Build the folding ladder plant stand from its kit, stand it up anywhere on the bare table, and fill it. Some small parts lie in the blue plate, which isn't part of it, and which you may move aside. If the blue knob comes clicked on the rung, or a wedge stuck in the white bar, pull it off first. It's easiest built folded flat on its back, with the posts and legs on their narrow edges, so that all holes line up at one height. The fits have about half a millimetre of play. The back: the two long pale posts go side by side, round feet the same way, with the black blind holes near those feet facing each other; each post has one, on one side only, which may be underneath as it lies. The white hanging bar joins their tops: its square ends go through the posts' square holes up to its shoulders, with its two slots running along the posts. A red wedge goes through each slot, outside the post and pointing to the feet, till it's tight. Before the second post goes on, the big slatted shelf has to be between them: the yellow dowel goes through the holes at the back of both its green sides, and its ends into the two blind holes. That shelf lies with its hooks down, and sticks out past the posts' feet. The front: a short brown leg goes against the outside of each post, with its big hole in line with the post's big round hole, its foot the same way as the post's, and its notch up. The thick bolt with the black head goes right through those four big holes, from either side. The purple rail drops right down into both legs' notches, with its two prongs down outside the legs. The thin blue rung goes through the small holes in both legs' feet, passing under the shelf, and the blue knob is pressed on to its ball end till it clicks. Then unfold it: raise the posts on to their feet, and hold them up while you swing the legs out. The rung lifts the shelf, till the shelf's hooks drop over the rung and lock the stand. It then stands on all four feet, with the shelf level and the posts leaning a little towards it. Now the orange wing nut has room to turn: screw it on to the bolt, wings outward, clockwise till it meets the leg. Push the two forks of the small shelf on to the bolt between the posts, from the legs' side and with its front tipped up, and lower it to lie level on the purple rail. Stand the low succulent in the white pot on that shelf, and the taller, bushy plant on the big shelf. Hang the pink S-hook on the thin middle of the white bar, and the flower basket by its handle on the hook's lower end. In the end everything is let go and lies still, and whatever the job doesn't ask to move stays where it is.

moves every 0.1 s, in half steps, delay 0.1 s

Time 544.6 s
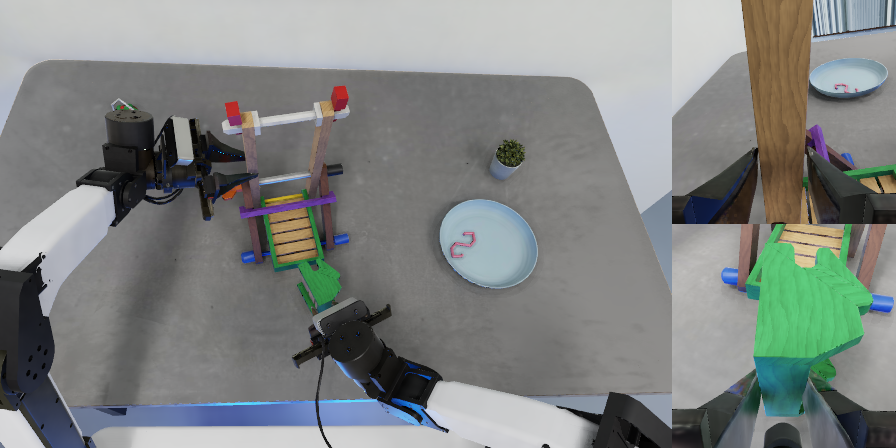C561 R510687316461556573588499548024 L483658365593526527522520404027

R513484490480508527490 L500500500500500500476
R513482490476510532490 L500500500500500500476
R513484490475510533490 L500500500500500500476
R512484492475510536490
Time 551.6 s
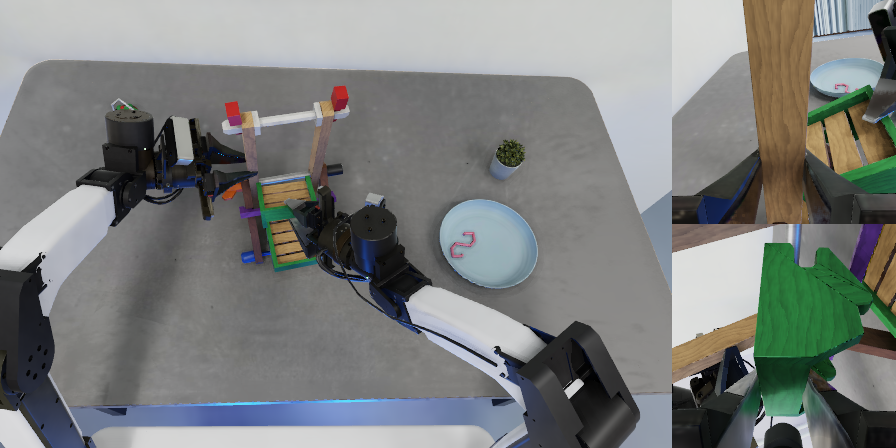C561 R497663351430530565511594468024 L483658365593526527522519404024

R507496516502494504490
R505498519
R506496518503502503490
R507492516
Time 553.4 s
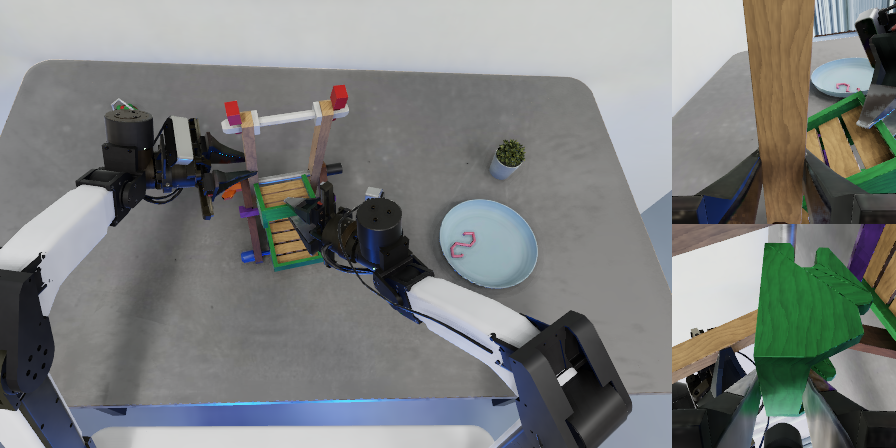C561 R497664352425530560511594468024 L483658365593526527523519405024

R508492512503506503490
R507490511503506503490
R507490511504506501490
R507490511503506500490
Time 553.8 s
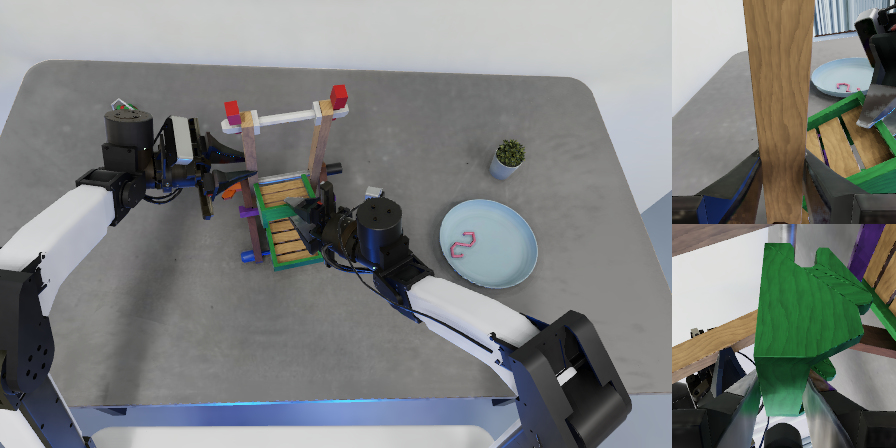C561 R497664352425530559511594468024 L483658365593526527523519405024

R509488502503506500490
R510488498503506500490
R509486492502506501490
R506490492
R506490490502504501490
R504492485
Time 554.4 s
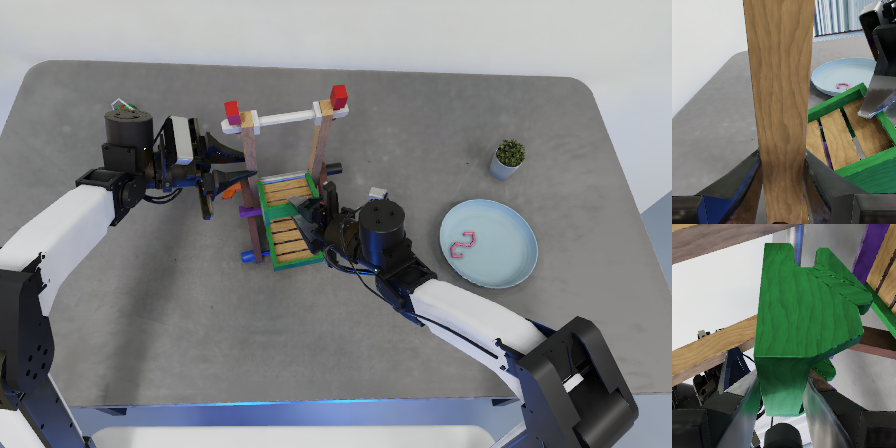C561 R498662352427529562511594469024 L483658365593526527523520405024

R504494485
R498500483497502497490
R496504483495504496490
R496508483495504496490
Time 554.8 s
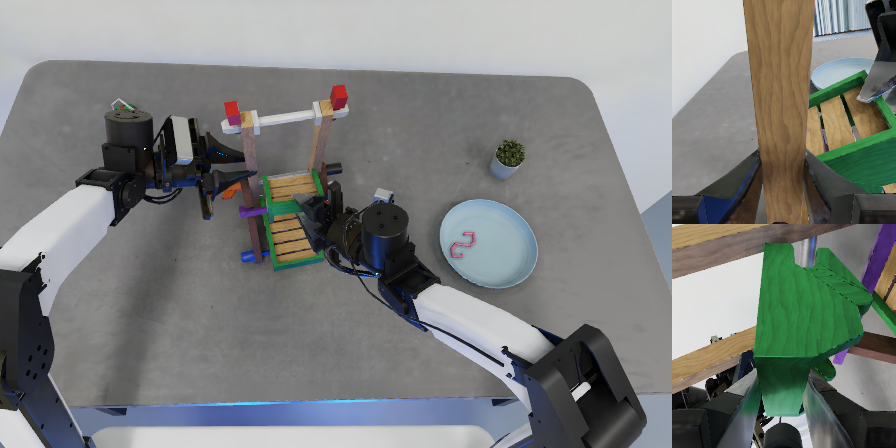C561 R500660352431527567509595471024 L483658365593526527523520405024

R496514486494500498490
R496514486494498498490
R493512484493496499490
R493512484493494499490
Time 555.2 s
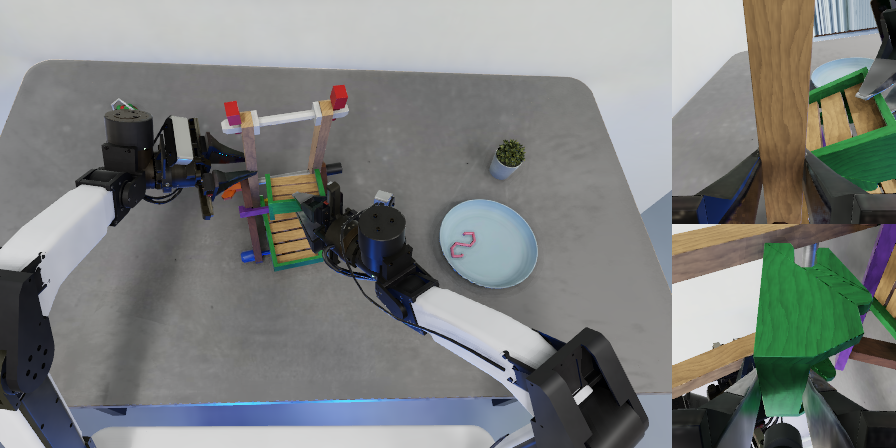C561 R500660352434527570509595471024 L483658365593526527523520405024

R491512482493492499490
R493512484494492498490
R493512484494494498490
R493512484494494498490
R493512484493492499490
R491512482493492499490
R491512482493492499490
R491512482494492498490
R491512482494492498490
R491512482494492498490
R491512482493492499490
R491512482493492499490
R493508486496494499490
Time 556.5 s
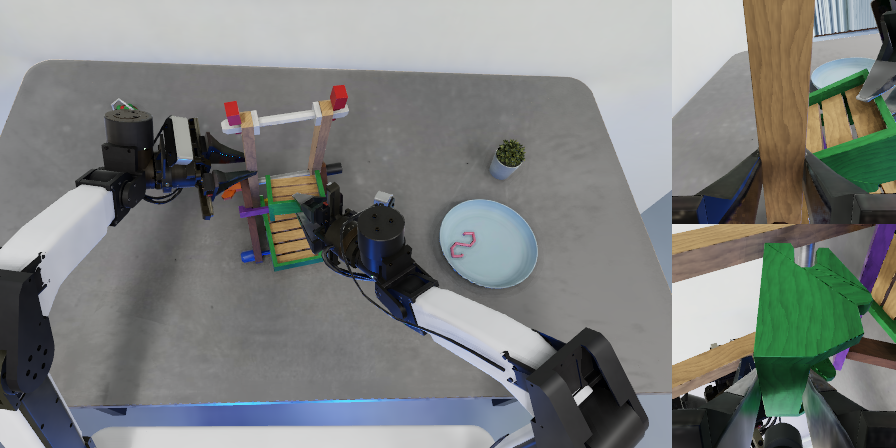C561 R500660352434528569509595470024 L483658365593526527523520405024

R493506486496496499490
R493506486496496499490
R495506488496494499490
R498506490
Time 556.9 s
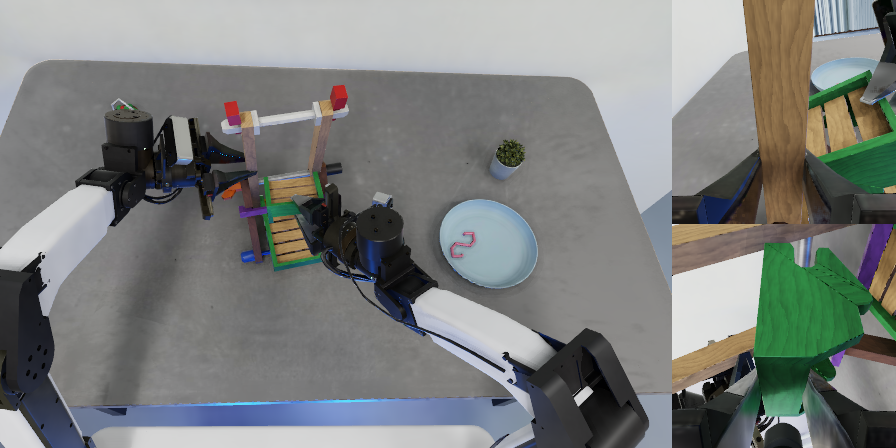C561 R499660351433529569510595470024 L483658365593526527523520405024

R498506490
R495506491
R493506489
R493504489
R493506489
R493506489
R493506489
R493506489
R493506489
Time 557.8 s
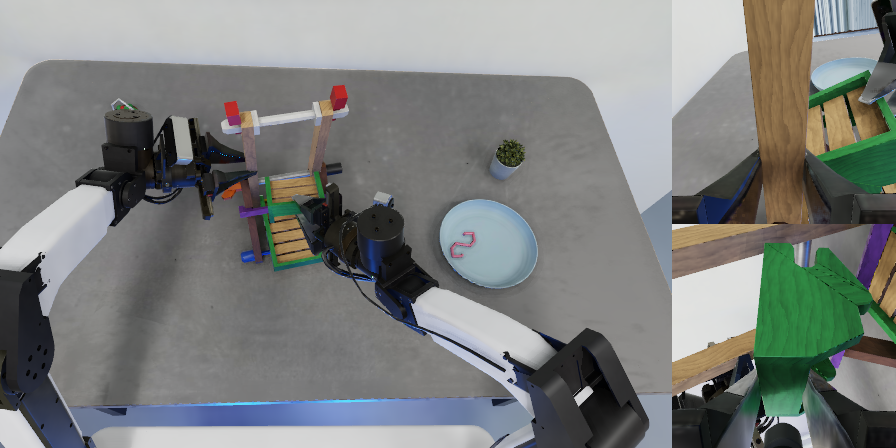C561 R500661352433529569510595470024 L483658365593526527523520405024

R496504492
R498504493
R500502497
hold
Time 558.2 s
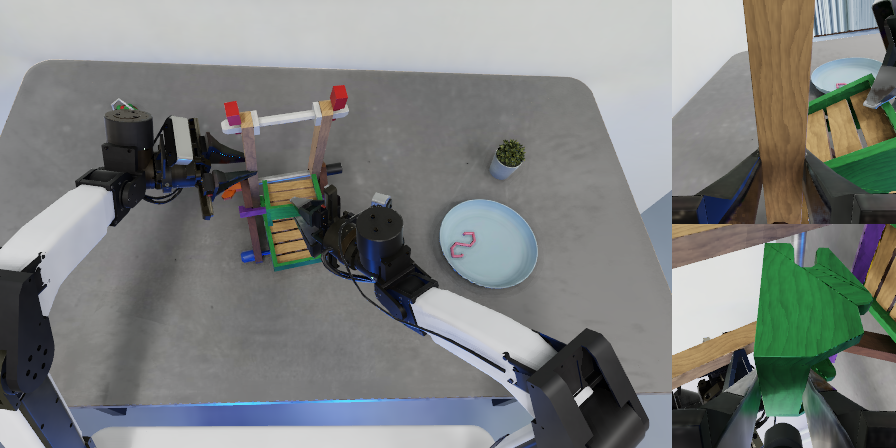C561 R499661351432530567511594469024 L483658365593526527523520405024

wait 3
R497502503
R495502509
R495504512
R497508510
R496506507
R493502505
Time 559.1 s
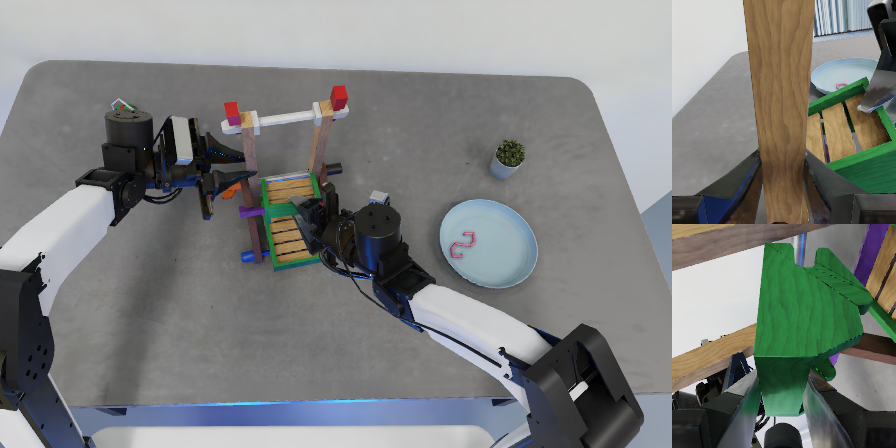C561 R498662352432530567511594468024 L483658365593526527522520405024

R495502503
R493502502
R495502503500498503490
R496502505
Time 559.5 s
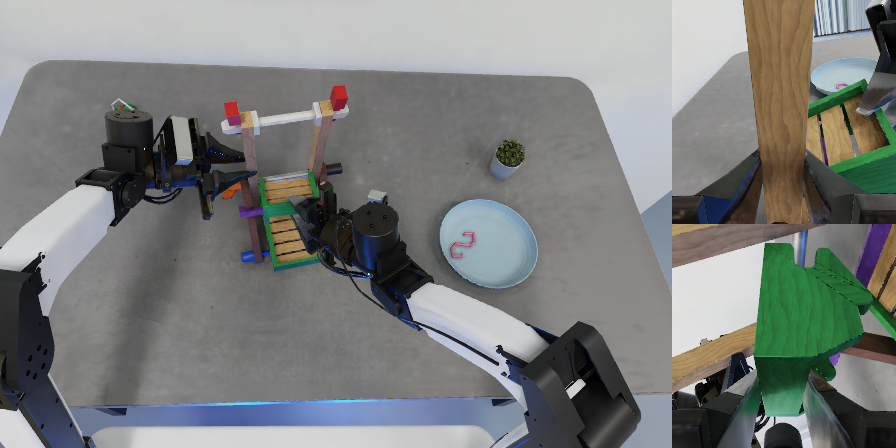C561 R498662352432530567511594469024 L483658365593526527522520405024

R499502504500494503490
R501502506499492504490
R501502508499492504490
R499504510500492503490
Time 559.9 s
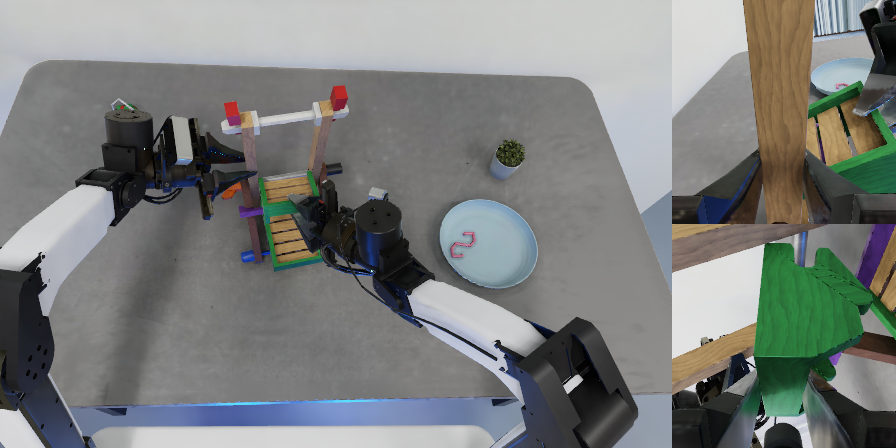C561 R498662353429529564510594468024 L483658365593526527522520405024

R498504512
R497504513
R498502509
R499502504
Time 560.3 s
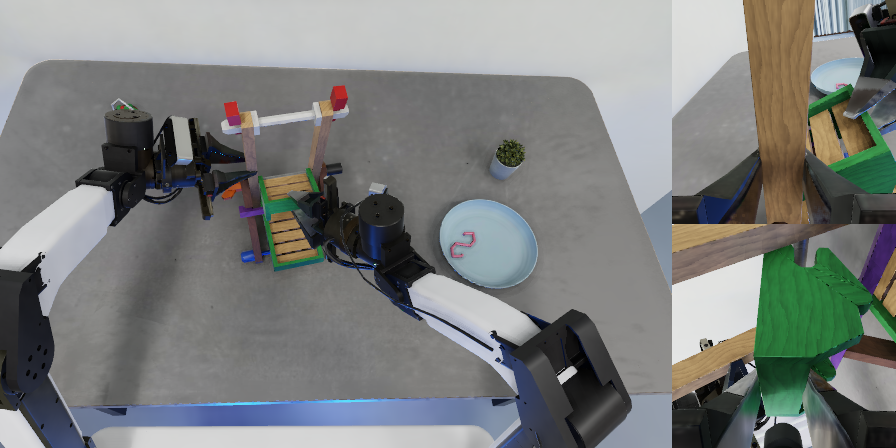C561 R498663355427529562510594468024 L483658365593526527522520405024

hold
hold
hold
hold
hold
